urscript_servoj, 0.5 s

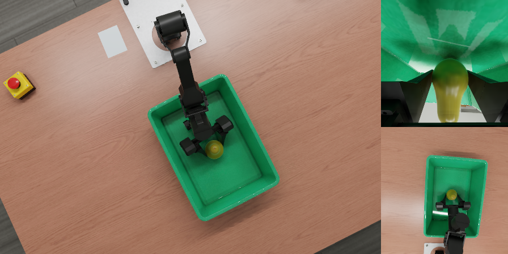R joints -9 106 47 15 -8 167, 444 -47 37, 73 2 -68, -9 99 -7, 58. Camera 427 -119 1401, -6 3 -100, 45 90 0
servoj([-0.1576, 1.8427, 0.8276, 0.2592, -0.1352, 2.9161])
rq_move(83)

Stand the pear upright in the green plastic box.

servoj([-0.1565, 1.8639, 0.8213, 0.2852, -0.1316, 2.9173])
rq_move(115)
